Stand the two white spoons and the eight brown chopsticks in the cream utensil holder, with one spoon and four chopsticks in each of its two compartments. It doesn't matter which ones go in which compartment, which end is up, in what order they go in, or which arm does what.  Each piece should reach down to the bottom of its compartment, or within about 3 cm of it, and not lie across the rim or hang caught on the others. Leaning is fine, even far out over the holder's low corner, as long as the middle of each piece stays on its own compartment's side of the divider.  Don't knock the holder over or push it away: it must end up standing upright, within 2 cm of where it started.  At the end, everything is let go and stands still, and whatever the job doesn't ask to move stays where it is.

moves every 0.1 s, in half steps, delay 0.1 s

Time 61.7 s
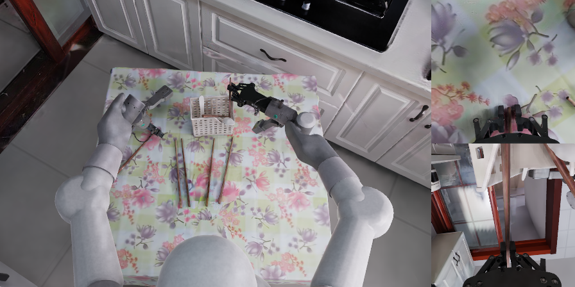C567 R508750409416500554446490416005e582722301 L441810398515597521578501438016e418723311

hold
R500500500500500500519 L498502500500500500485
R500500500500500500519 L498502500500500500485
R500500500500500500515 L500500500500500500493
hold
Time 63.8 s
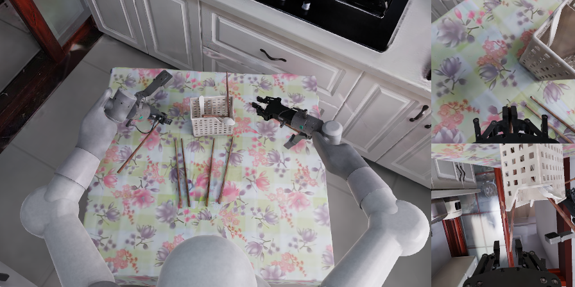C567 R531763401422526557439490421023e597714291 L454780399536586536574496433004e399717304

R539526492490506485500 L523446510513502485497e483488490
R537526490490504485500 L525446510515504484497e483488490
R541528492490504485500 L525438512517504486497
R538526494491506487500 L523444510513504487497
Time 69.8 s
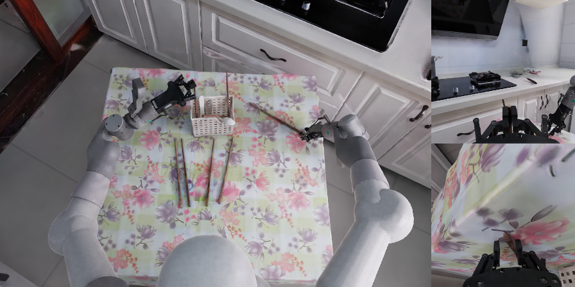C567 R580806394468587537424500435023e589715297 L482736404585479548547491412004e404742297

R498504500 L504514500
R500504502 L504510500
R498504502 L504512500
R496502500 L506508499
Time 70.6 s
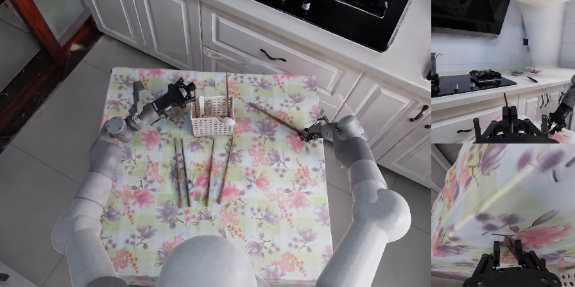C567 R580808394468587537424500435023e588717297 L481741404585479549548490413004e406743297

R498506500 L506510497
R498506498 L506508497
R498506496 L506504497
R498506496 L506504497
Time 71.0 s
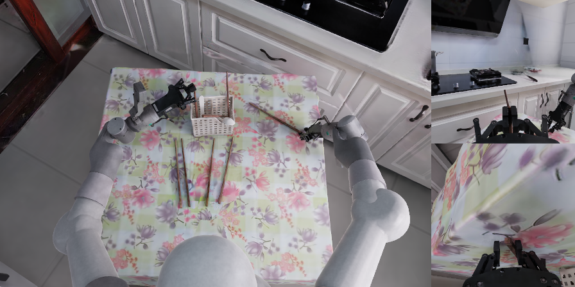C567 R580808394468587538424500435023e588717298 L481742405585479549548489413004e407744297

R498506496 L506502497
R498506496 L506502497
R498506496 L506502497
R498506496 L506502497
R498506496
R498506496
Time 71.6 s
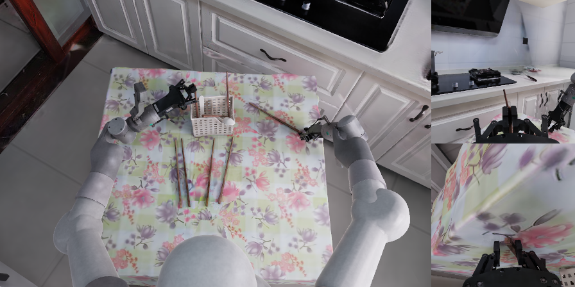C567 R580808394468587538424500435023e588717298 L482742404585480549547489413004e407744297

R498506496
R498506496
R498506496500498500477 L500500500500500500540
R498506496500498500477 L500500500500500500540
R500504498500500500487 L500500500500500500536
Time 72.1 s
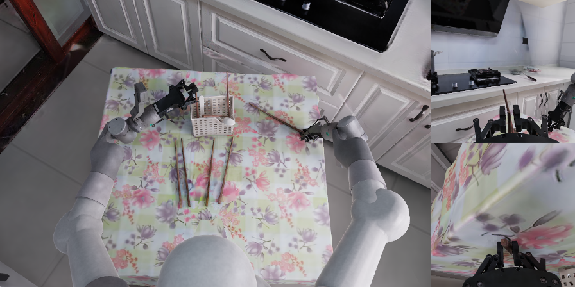C567 R579809394468587538424500435010e588717298 L482743404585480548547489412021e407744297

R500502498500500500494 L500500500500500500516
R500502498500500500494 L500500500500500500505
R500502498500500500494
hold
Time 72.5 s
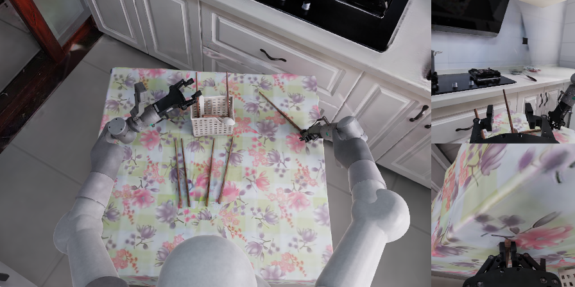C567 R579809394468587538424500435007e588717297 L482743404585480548547489412047e407744297

hold
R492478501 L487500487
R484454502498502500494 L475500474
R479432510498508504494 L469506473
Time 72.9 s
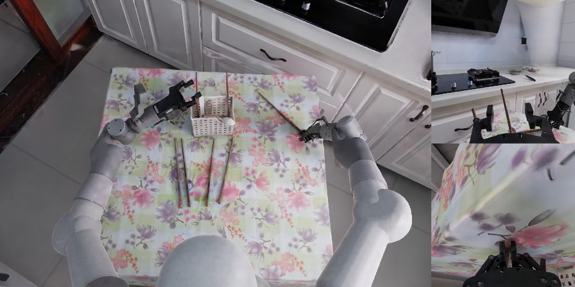C567 R578807393468587537424500435007e589715297 L481743402585480548547490412047e405744296

R475426513497512508494 L475514472500500502500
R477440510499510508494 L484512479
R477440512497516510494 L486516477502502504500
R473436511493524515494 L485522471505504506500
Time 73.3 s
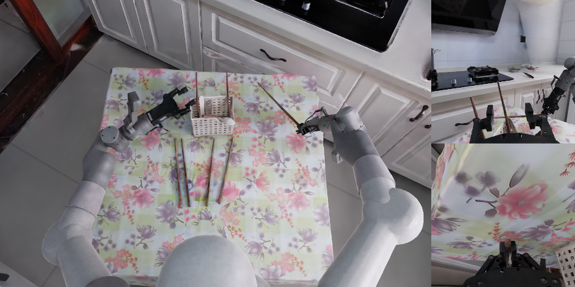C567 R573795395467587536419494442007e592709296 L477745397586480547546491412047e400745291

R477444512497518512494 L486520477503504506500
R477446508495518513494 L489522475503506510500
R473438509492526517494 L491524469507510513500
R475446511495518513494 L490520477507508511500
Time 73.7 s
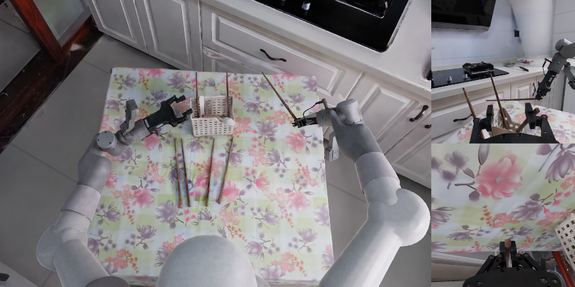C567 R568785396465586537412482457007e593705295 L475750391589484543543496410047e397745289

R477448510495520513494 L490520477507508513500
R471440511494528517494 L489524469510512517500
R477452510497518512494 L492516479507508511500
R477452508495518513494 L492518479507508513500
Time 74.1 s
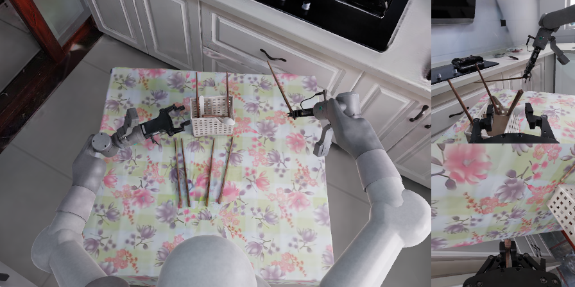C567 R563774397462584538408471473007e594703294 L474755385593491535535505407047e395744288

R471442509492528517494 L493526467510514519500
R477454508497516512494 L492514479507508511500
R479456506497518512494 L492514479509508511500
R473446507492530517494e500476498 L493526467512514519500
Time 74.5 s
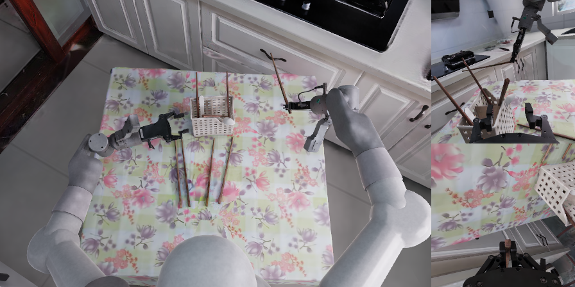C567 R558766398461583540408462489007e594702294 L473759380596499527527514405047e393742287

R463434510490530519494e496468500 L492530461512516521500
R469436513492530517494 L492526461512514521500
R465440512492530519494 L494526460512514521500
R467442509492532519494 L494526458512516521500
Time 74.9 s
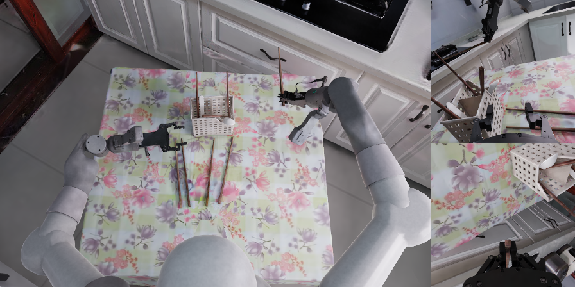C567 R551755400458580542415449513007e594698294 L472766372598512517514526404047e390740286

R465442510492532519494 L496526458512516521500
R465442508490530519494 L496526458514516521500
R467446507490530521494 L496526458514516521500
R465446508492530521494 L496526458512516519500
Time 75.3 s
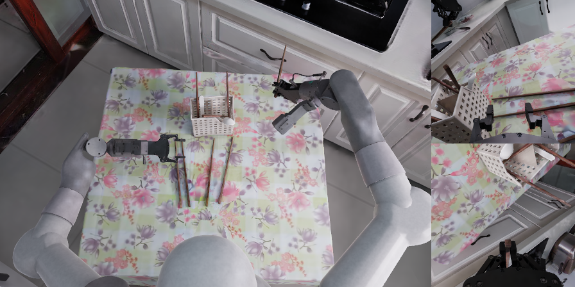C567 R544744401457578546429440537007e594695294 L471772363596526507497536407047e388738285

R467450507492532519494 L496524460512516519500
R465450508492532519494 L496524462512516521500
R464454506492530521494 L496520464512516521500
R466456505492530521494 L498520464512516521500
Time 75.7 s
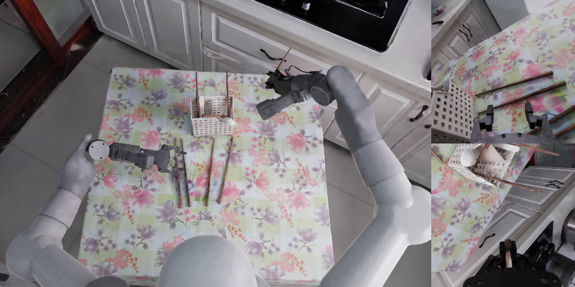C567 R537735402458575551450434556007e593692294 L470778354592540499480542411047e385735283

R466458505490530521494 L498520464514516521500e486472497
R464458506492530521494 L499520466514516519500e486472499
R468460505492530521494 L497520468512516521500
R468460505492530523494e493506507 L499518470512514521500
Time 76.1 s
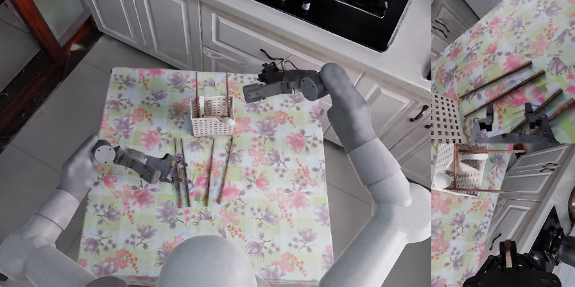C567 R531728403459572555475433570007e591691295 L470784347584554492463546419047e383731283

R469460507494532523494e491508509 L501516472514514521500
R468468505492530523494 L501516472512516521500
R470470505492530523494 L501514474512516519500
R473470507492530523494 L500514476512516519500
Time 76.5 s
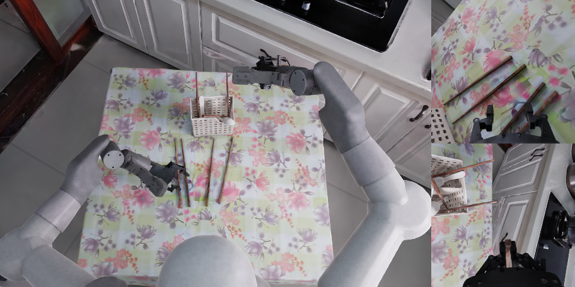C567 R525721405461569561504435576007e590692296 L470788341573568489447545429047e382729283

R472470505494530523494 L500516478512516521500
R474472505494530523494 L502514478512516521500e499478510
R474476505492530523494 L504512478512516519500e501476512
R474476505494530523494 L502512482514516521500
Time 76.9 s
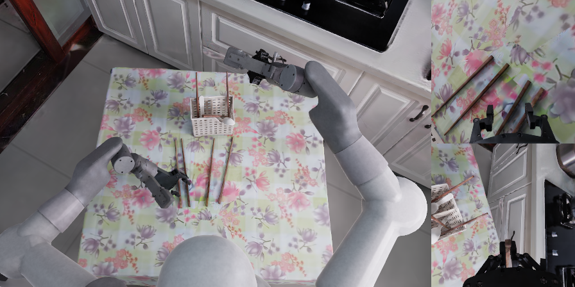C567 R520716406464566566532443575007e587693298 L470792336560579487432542440047e382726284

R476476504494530523494 L502512484514516521500
R478480504494530523494 L504510481512516519500
R478482504494530525494 L505510485512516519500
R480484504494530525494 L505510487512516521500
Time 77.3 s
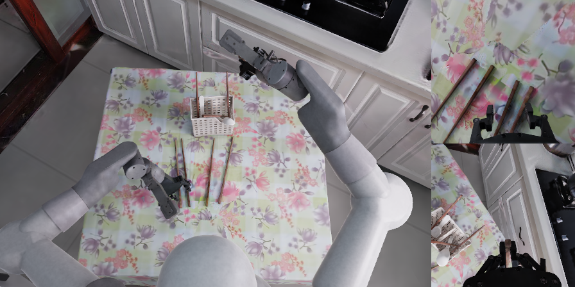C567 R516711407469564571558453567007e582696302 L469795332545588489420535452047e383724287

R480484504494530525494 L505508489512516521500e515474527
R480486502494530525494 L505506489512518519500e515468529
R488486505496530522494 L502504496514518521500
R497484506498534520494 L502504496514516521500
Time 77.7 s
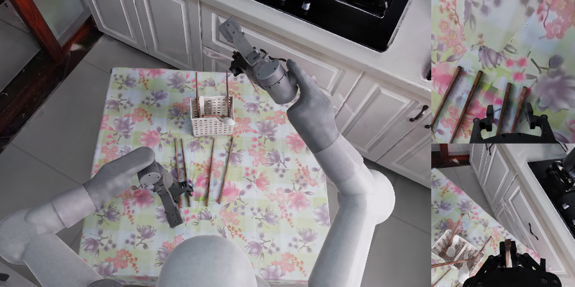C567 R512709408474561575578468553007e577701305 L469798330530595493410526465047e386720292

R492486505496532522494 L503504494512516519500
R490492503496530524494 L503504494512516521500e525466532
R490494503496530524494 L504504496512516519500e529456533
R490496501496530524494e484494506 L502502500514516519500
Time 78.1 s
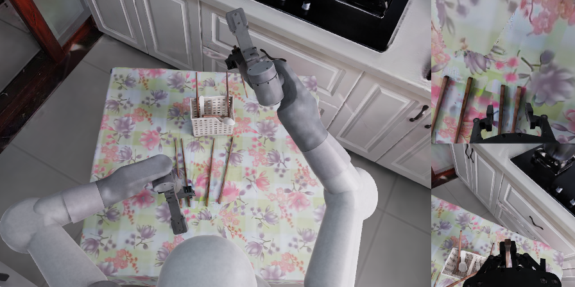C567 R511706409483559579593483532007e571704307 L469799329515599499404514478047e391717297

R490494501498528522494e496478500 L502502498512514517500
R507490505502530516494 L503502494508512515500
R500494502501520514494 L502502498507508511500e526460524
R494498501499512510494 L504502498505506508500e524450520
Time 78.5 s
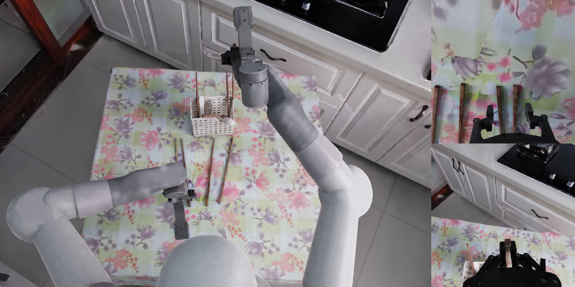C567 R509705410491557581599499512007e568704308 L470800329503600505401504487047e396713302

R498496500498506504494e504482498 L498498502505504506500
Re508480497
R508494501
R506498501
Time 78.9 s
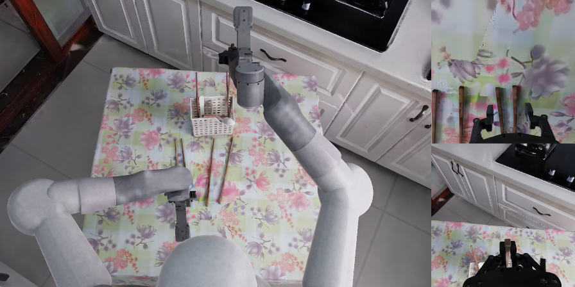C567 R508705409492558581600502509007e567702309 L469800329500600507401501490047e399708304

R504498500
hold
hold
hold
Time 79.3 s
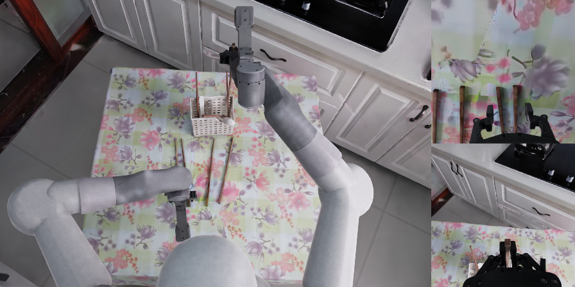C567 R509705409492558581600502508007e568703308 L470800329500600508401501490047e399708304

hold
R500524500 L500506500
R500548498 L502514500
R500570496496500500494 L502518498
R498574496 L500518498e515476509
R498572498 L500516500e517468510
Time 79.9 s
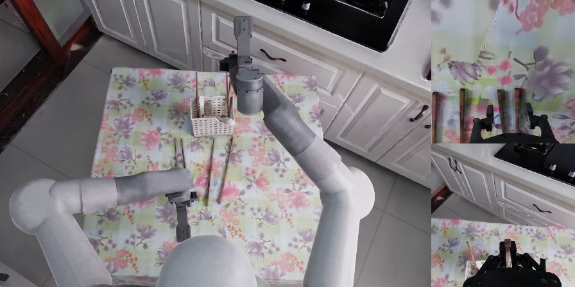C567 R509714409492558581600502508007e570707308 L470803328501600508401502490047e399708305

R500568496496500500494e515520492 L495510507
R500564496e516516494 L496510502
R502558498 L498512500
R500554498 L500512500e511486505
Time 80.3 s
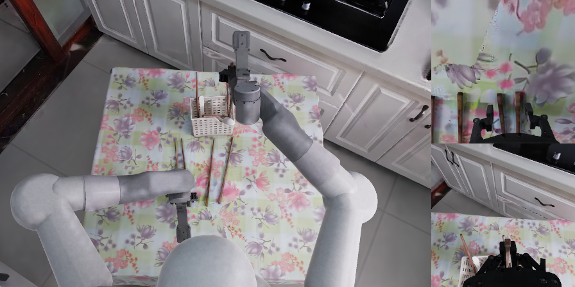C567 R509727408492559580600502508007e572712307 L470805329500600508400501490047e402705306

R500550498 L500510500e513482507
R498544498498498500494 L496506504
R500540496 L498506502
R500522498 L498504500
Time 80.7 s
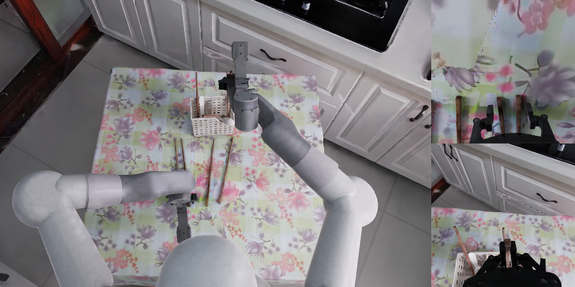C567 R509736408492560580600502509007e573716306 L470807329500600508400501490047e403703307

R500518500 L498506500
R498518500 L500506500e508490503
R500514498 L500504500e508486503
R500512498 L498502502
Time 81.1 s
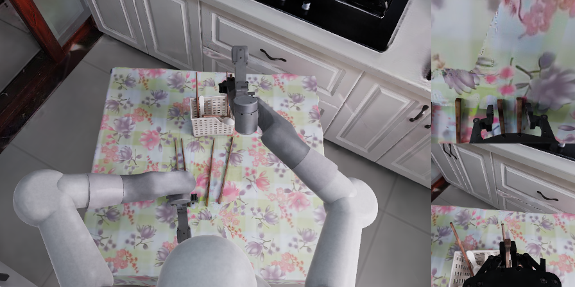C567 R509740408492560580600502509007e574717305 L470808328500600508400501490047e404703307

R500512500 L498506502
R498516500 L498508500
R498514500 L498508500
R500512498 L500506500
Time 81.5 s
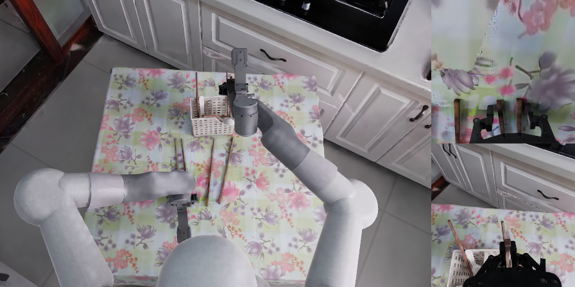C567 R509742408492560580600502509007e574718305 L470809329500600508401501490047e405702307

R500512498 L500506500
R500510500 L500504500
R498510500 L498504500
R498506500
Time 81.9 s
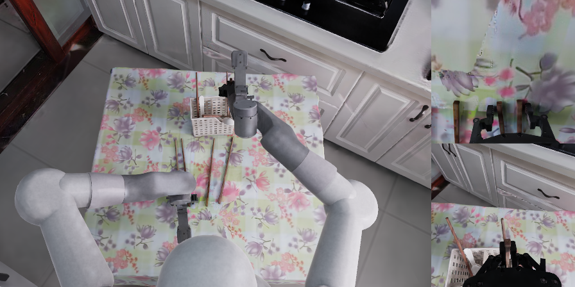C567 R509744407492560580600502509007e575719305 L470809329500600508400501490047e405702308

R500502500e500492502 Le504492502
Re500490502 Le504492502
hold
hold
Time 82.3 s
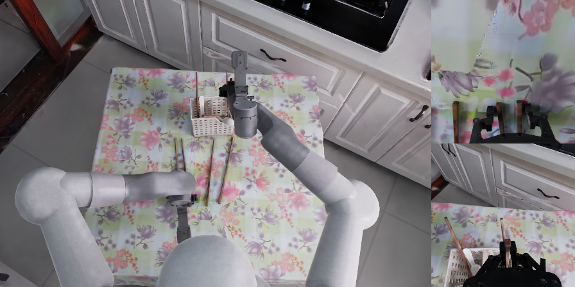C567 R509744408492560580600502509007e575719305 L470810329500600508400501490047e405702308

hold
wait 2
L500502500
L502504500
L502506500
